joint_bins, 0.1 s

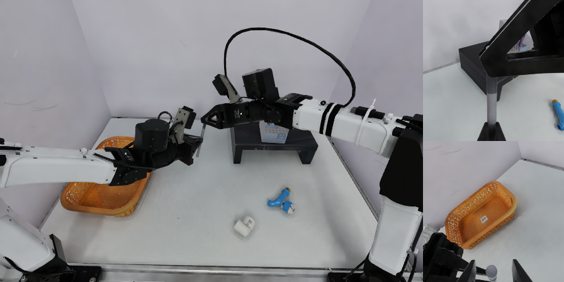R joints 43 108 97 -16 -25 17, 357 29 293, 30 86 -42, 76 -48 -44, 33. L joints -50 88 52 20 -9 -8, 325 54 236, 74 -62 -26, -63 -77 8, 7. Camera -169 10 668, 75 1 -66, 2 -100 1

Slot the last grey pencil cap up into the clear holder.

128 128 128 128 129 128 86 128 128 128 128 128 128 0
